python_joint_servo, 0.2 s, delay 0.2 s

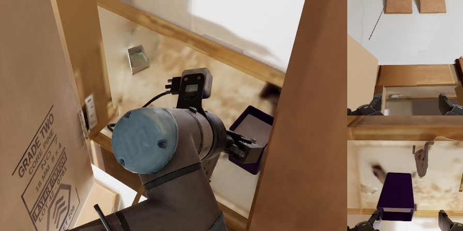R joints -31 -104 -72 -67 52 50, 606 205 126, 72 -2 -70, 1 100 -1, 88. L joints 154 -107 116 -135 -139 48, 254 599 101, 85 3 -52, -1 100 3, 88. Camera 149 1 764, 52 37 -77, 57 -82 0
right.servo_j([-0.544, -1.818, -1.260, -1.165, 0.907, 0.881])
right.gripper.move(0.088)
left.servo_j([2.696, -1.866, 2.017, -2.362, -2.426, 0.839])
left.gripper.move(0.088)

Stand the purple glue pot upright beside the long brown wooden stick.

right.servo_j([-0.567, -1.811, -1.315, -1.062, 0.837, 0.865])
